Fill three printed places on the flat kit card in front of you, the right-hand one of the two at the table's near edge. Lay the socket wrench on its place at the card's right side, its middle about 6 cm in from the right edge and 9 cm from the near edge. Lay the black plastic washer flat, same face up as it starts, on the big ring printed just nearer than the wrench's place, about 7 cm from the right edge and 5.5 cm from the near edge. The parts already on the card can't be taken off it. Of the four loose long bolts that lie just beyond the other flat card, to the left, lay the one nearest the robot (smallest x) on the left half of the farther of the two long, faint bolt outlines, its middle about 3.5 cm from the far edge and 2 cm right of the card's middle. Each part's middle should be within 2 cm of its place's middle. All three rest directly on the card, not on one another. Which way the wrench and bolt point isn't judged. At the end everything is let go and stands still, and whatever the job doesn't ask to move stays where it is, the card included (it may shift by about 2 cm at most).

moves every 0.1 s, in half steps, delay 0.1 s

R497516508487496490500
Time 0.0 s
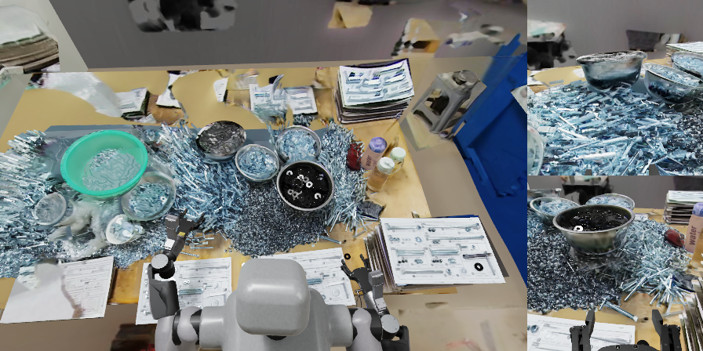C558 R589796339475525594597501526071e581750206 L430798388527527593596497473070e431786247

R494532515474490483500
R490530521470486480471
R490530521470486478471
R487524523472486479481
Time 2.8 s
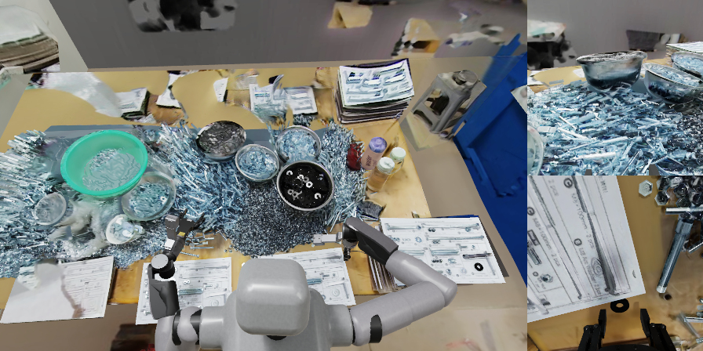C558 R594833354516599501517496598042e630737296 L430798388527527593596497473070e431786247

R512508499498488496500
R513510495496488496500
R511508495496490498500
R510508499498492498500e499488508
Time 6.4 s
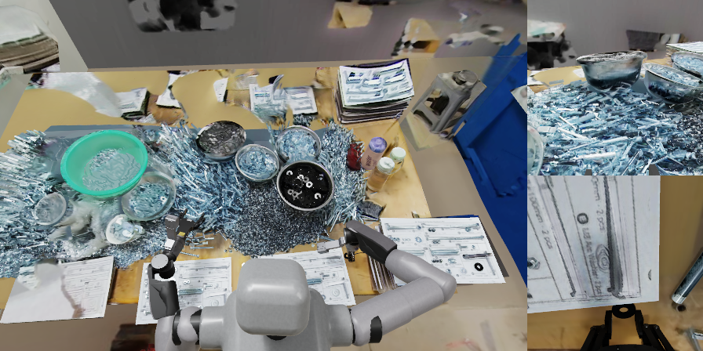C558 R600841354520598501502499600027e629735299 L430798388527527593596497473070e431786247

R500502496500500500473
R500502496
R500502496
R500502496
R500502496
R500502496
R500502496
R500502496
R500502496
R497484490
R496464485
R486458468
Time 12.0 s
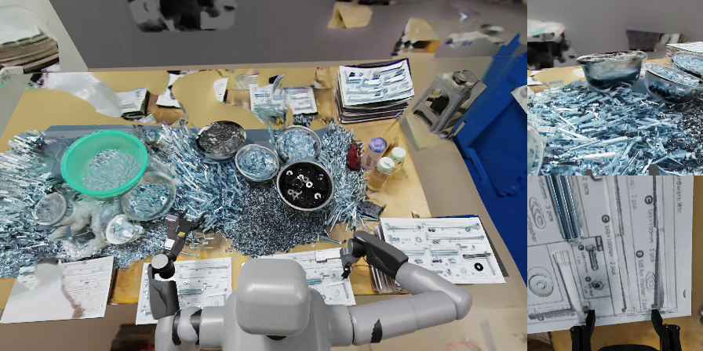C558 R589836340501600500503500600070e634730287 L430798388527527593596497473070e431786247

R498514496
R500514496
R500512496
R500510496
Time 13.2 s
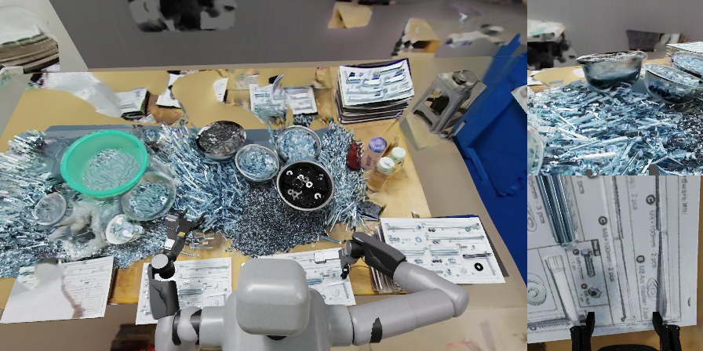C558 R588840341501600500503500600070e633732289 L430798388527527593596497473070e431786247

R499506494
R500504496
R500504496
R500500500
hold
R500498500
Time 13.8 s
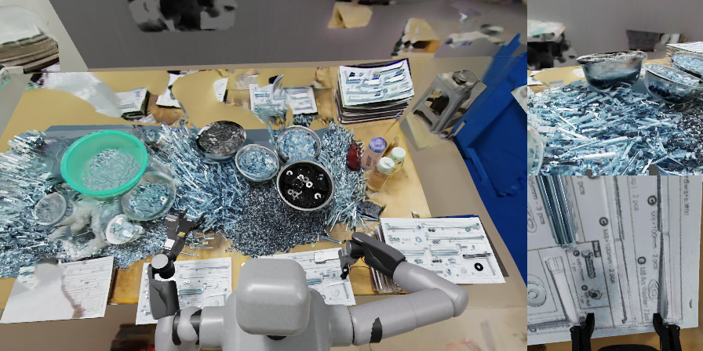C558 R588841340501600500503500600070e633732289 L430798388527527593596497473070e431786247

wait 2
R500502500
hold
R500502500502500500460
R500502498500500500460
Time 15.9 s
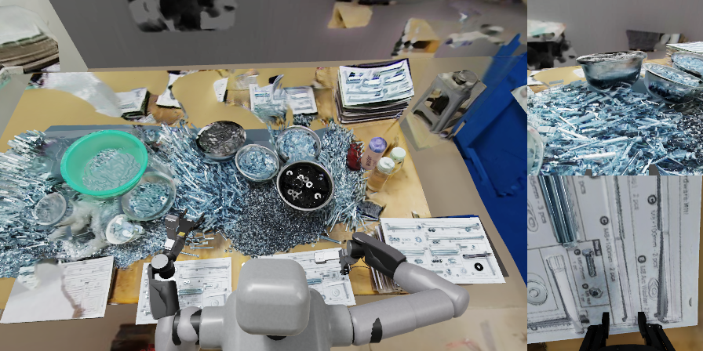C558 R588840340501600500503500600034e633731289 L430798388527527593596497473070e431786247

hold
R500504500
R500506500
R500506500
R498502500
R498502498500500500467
R498502498500500500467
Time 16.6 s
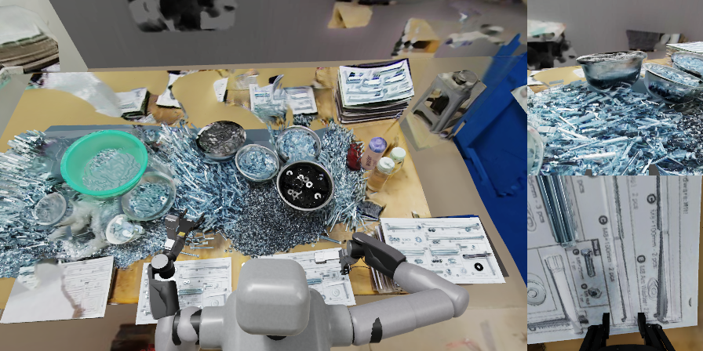C558 R589841341501600500503500600030e633732289 L430798388527527593596497473070e431786247

R498502498500500500473
R498502498500500500473
R498502498500500500473
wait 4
R498492498
R498482498
R500484502
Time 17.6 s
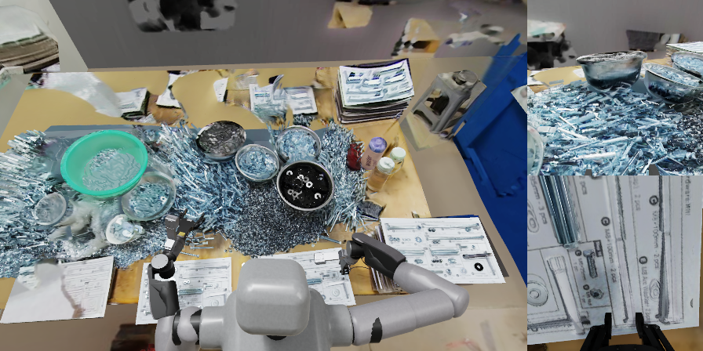C558 R588840340501600500503500600028e633731289 L430798388527527593596497473070e431786247

R503492506
R502496504
R502498504
R502498504
R502498504
R502498504
hold
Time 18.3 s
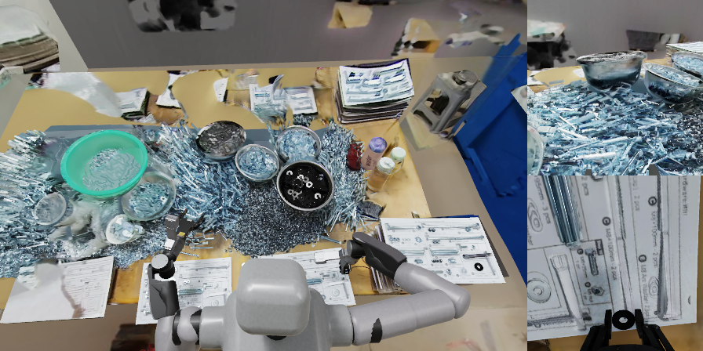C558 R588839340501600500503500600028e633731288 L430798388527527593596497473070e431786247

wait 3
R495492487
R491482475
R481484452
R475492437
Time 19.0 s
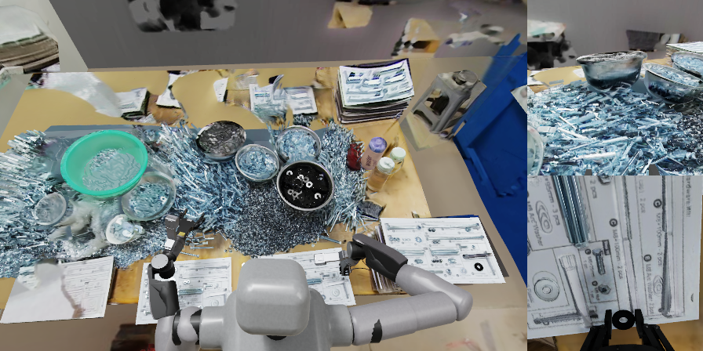C558 R587836337501600501503499600028e634730286 L430798388527527593596497473070e431786247

R481500452
R482502450
R480502443
R480502443
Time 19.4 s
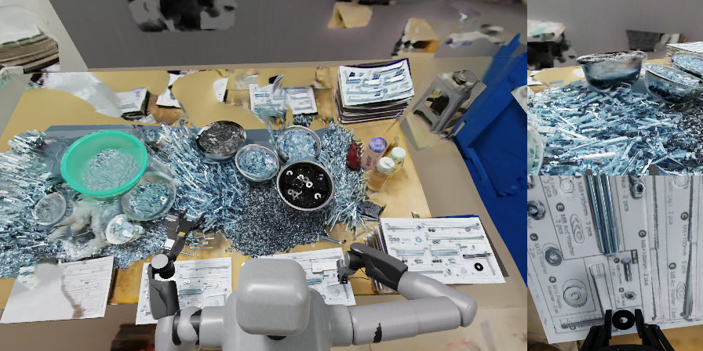C558 R584836328501600502503498600028e635728282 L430798388527527593596497473070e431786247

R485504454496498500490
R485506458
R485506460
R489504471
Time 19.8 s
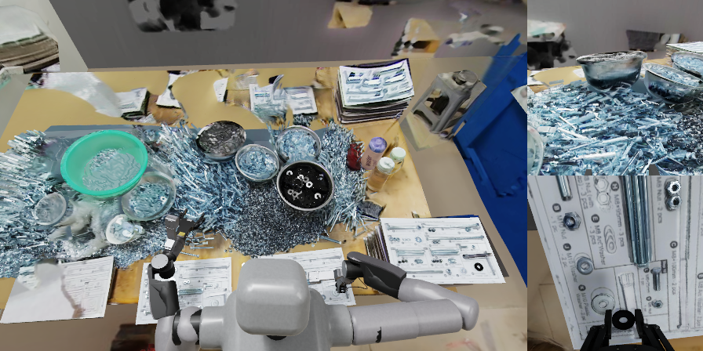C558 R581836320502600501503499600028e635727280 L430798388527527593596497473070e431786247

R493508477
R494510479
R492510479
R492510481
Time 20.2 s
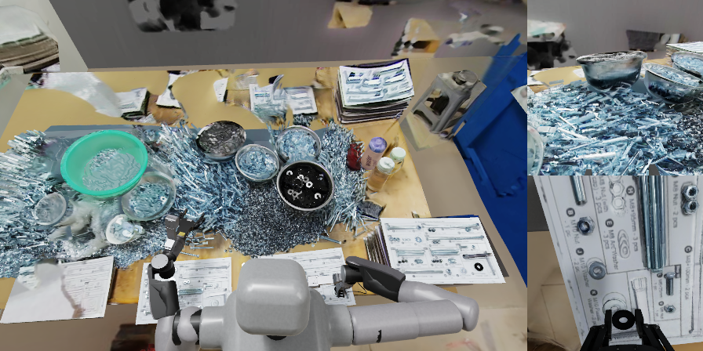C558 R580837317502600501503499600028e635727280 L430798388527527593596497473070e431786247

R494508485
R493508487
R493510489
R495512487
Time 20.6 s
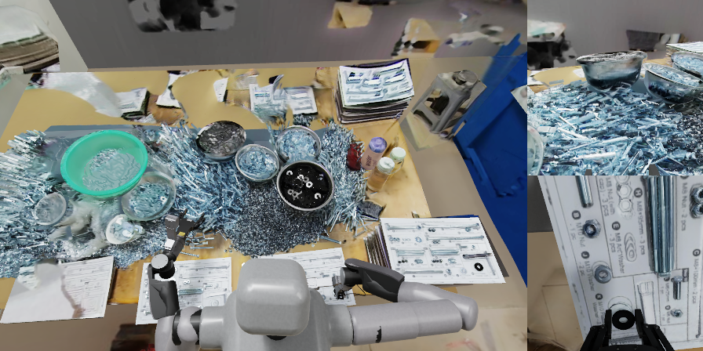C558 R579839315502600501503499600028e635728280 L430798388527527593596497473070e431786247

R497508490
R497504492
R497502494
R499502494
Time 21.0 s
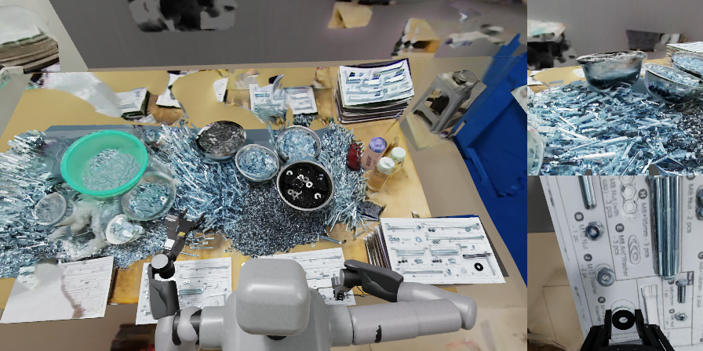C558 R579840314502600501503499600028e635728280 L430798388527527593596497473070e431786247

R499502494
R498502496
hold
hold
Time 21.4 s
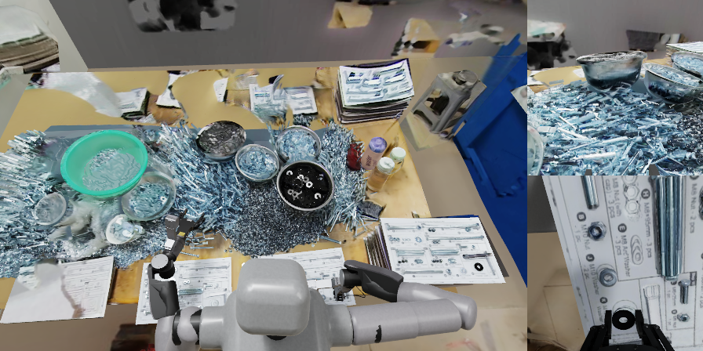C558 R579840314502600500503500600028e635728280 L430798388527527593596497473070e431786247

R498500500500500500514
R500500500500500500511
R500500500500500500509
hold
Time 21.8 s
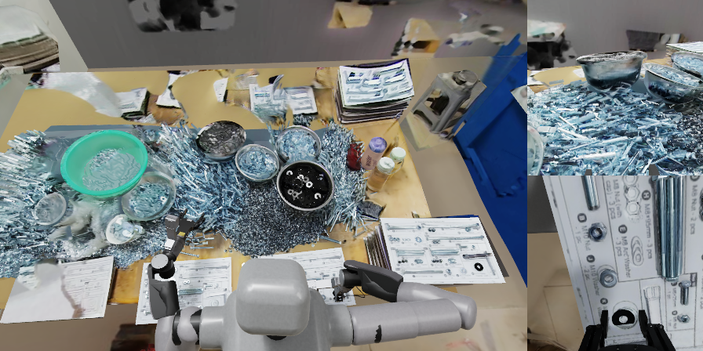C558 R578840314501600500502500600037e635729280 L430798388527527593596497473070e431786247

hold
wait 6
R501480508
R500460516500502500500
R502460551502506498491
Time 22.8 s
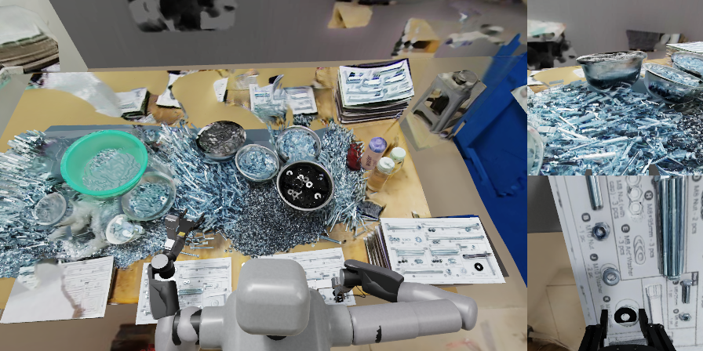C558 R578838313502600499503501600037e635728281 L430798388527527593596497473070e431786247

R504472573502508496491
R501478579502508496494
R499486578502510498500
R501494581502510498500
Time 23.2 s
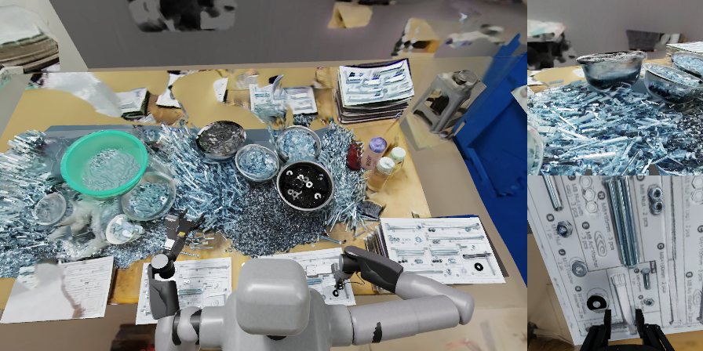C558 R579833325504600498509502600029e634729285 L430798388527527593596497473070e431786247

R502498583502508496500
R499498556502506498500
R499496556502506498500
R502498567500508498500
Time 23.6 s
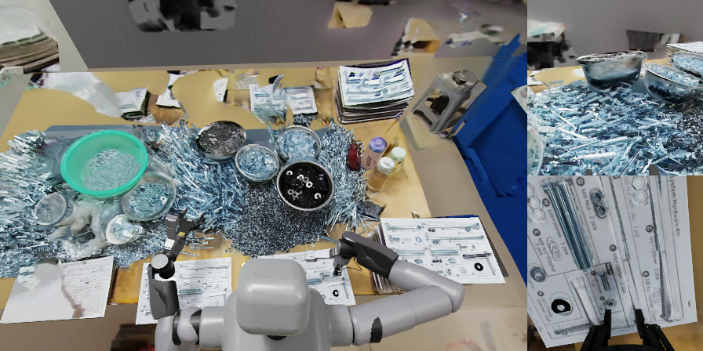C558 R580833337505600498514502599029e632733293 L430798388527527593596497473070e431786247

R500496583502510496500e479526542
R500496554502506498500e485520526
R496502548500506500500
R501502561500508498500
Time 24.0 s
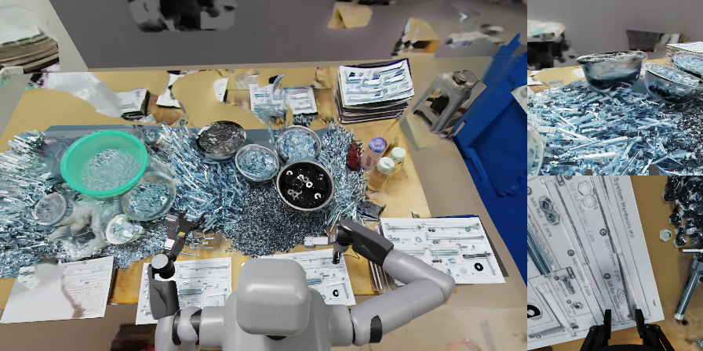C558 R580832350507600498520501598029e628736300 L430798388527527593596497473070e431786247

R499498574502508498500
R498496554502506498500
R499502544500504498500
R500506538500504498500
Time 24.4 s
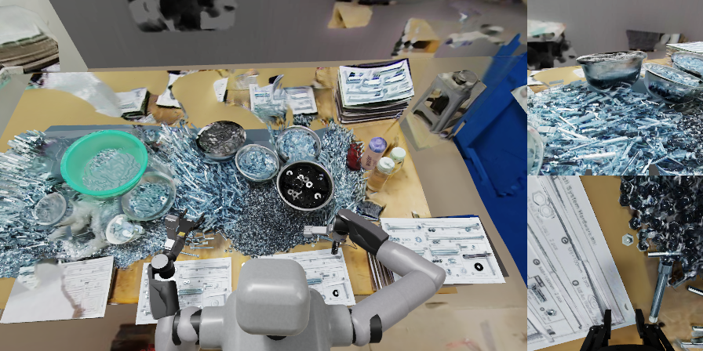C558 R581833360508600497525501597029e624738306 L430798388527527593596497473070e431786247

R500508536502504498500
R499506530500504498500
R499504526
R497502522
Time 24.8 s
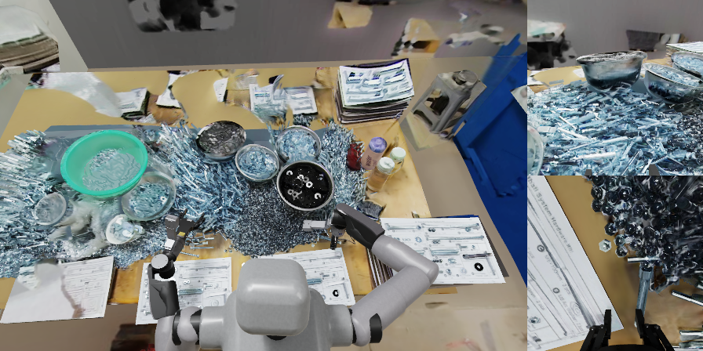C558 R581835366510599496528501596029e621739310 L430798388527527593596497473070e431786247

R500502516502502500500
R498502514e492490513
R498502514e492488515
R502500518500502498500
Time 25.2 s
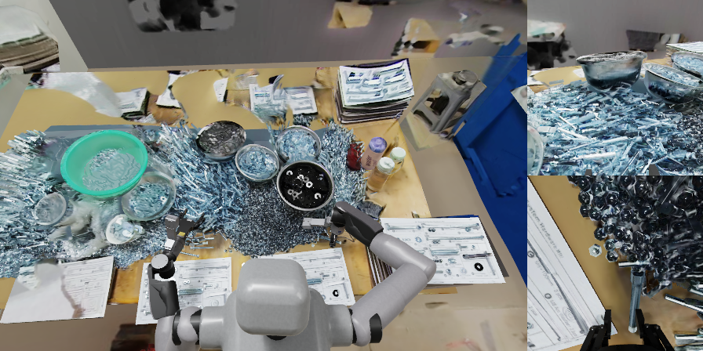C558 R581836368509600496529501596029e620739313 L430798388527527593596497473070e431786247

R500500516
R497498510
R497498506
R498498504
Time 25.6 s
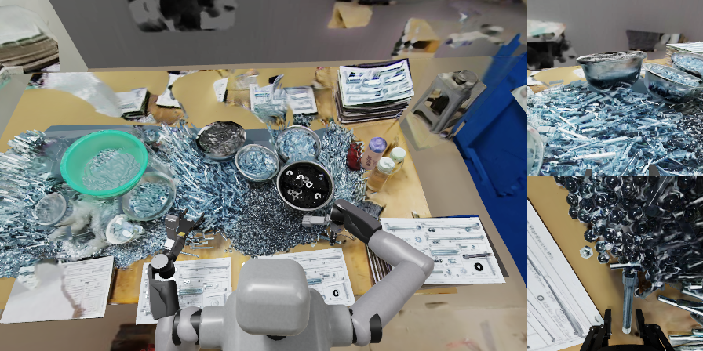C558 R581836370510599496530501595029e619739314 L430798388527527593596497473070e431786247

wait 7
R502504502
R502508504
R503510506
R502512504502500500500
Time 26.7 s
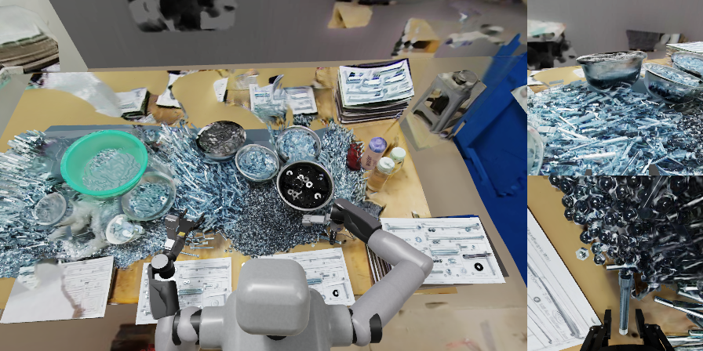C558 R581837372510599497530500595029e618739315 L430798388527527593596497473070e431786247

R502510502
R500512498
R500514498
R500514498
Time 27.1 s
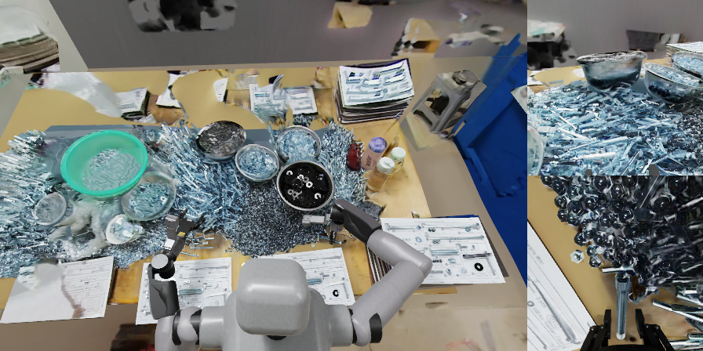C558 R581838373510599498530499595029e618740315 L430798388527527593596497473070e431786247

R500514498
R500512498
R498508496
R498504498
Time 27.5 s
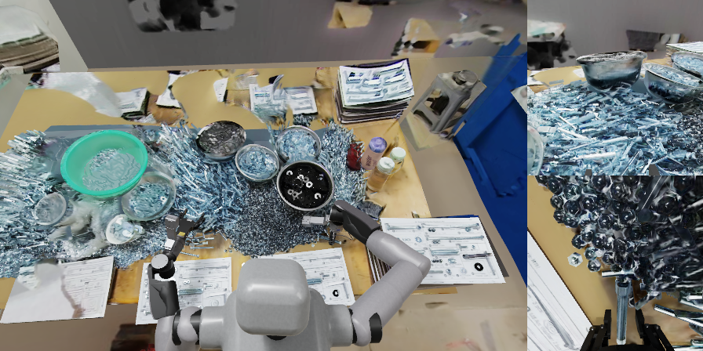C558 R582841372510599498530499595029e617741315 L430798388527527593596497473070e431786247

R500502498500500502471
R500502498500500500471
R502502498500500500483
R502502498500500500486
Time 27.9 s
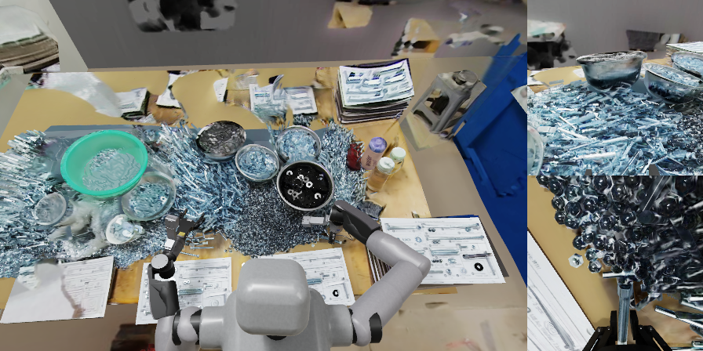C558 R581841372509600498530499595015e617741315 L430798388527527593596497473070e431786247

R500502498500500500486
R502502498498500500486
hold
hold
hold
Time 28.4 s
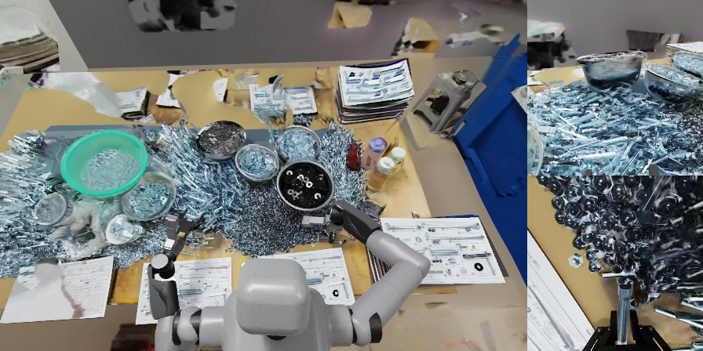C558 R581841372509600497530500595015e617741315 L430798388527527593596497473070e431786247

hold
R501482494
R501464488
R502450468502496500490
R502446444502492500490
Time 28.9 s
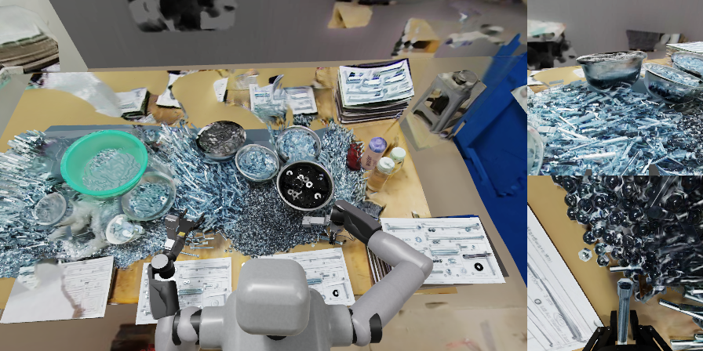C558 R581837370509599497529501596015e619739313 L430798388527527593596497473070e431786247

R502466430502488500490
R502486430502484500490
R502498430500482500490
R502502428498482500490
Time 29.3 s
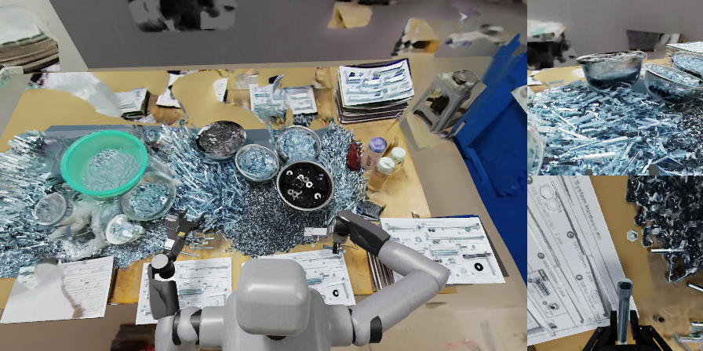C558 R581831356510600499520499598015e626734304 L430798388527527593596497473070e431786247

R500500428500482500490
R500500430500482500490
R500500428498482500490
R501500426498482500490
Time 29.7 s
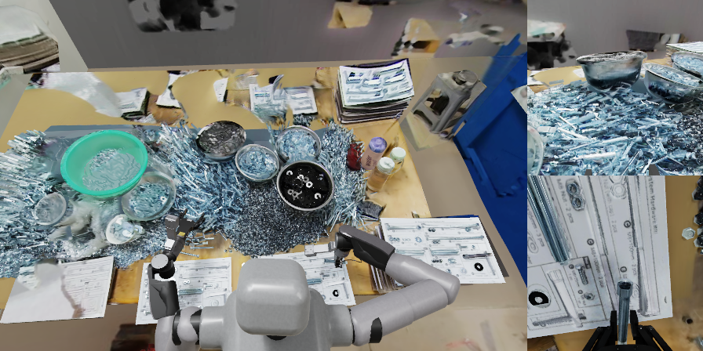C558 R582831342510599500507499600015e631732296 L430798388527527593596497473070e431786247

R500500428500484500490
R501508438500486502490
R502514450498488502490
R503516460498490500490
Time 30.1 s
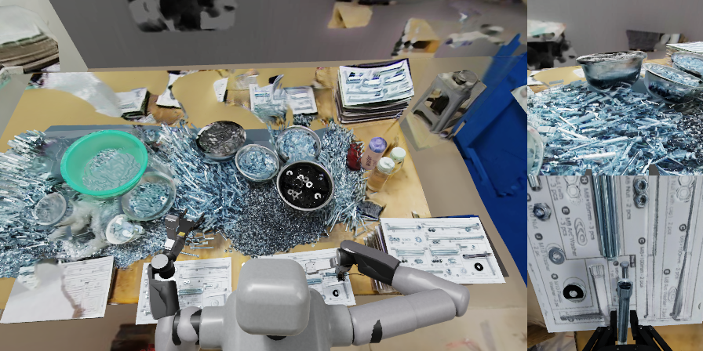C558 R582832330510600501495499600015e633730288 L430798388527527593596497473070e431786247

R499510474498492500490
R498514482
R499516488500496500490
R501516488
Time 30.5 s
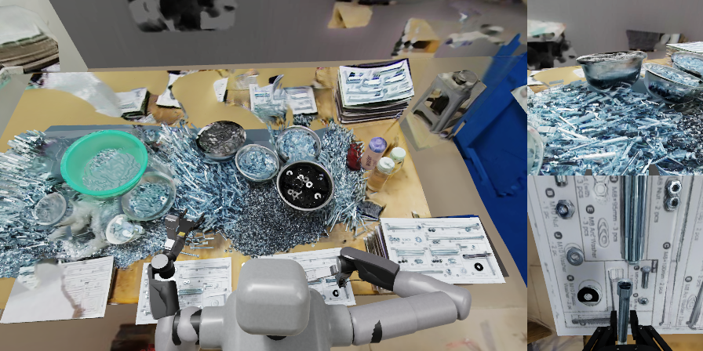C558 R582835325510600501491500600015e634729286 L430798388527527593596497473070e431786247

R501514492500496500490
R501510494
R498510496
R498512498
